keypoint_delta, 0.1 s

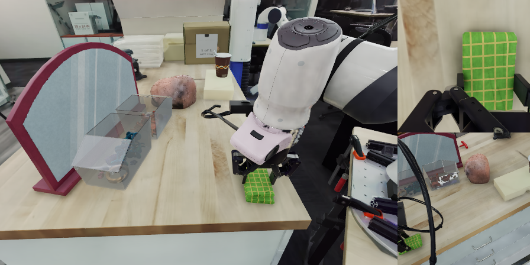R 139 368 334, 2 98 20, 100 -1 -8, 63. Camera 393, -1 56 83, 100 1 0

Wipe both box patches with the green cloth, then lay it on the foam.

R500482502538500497459500504
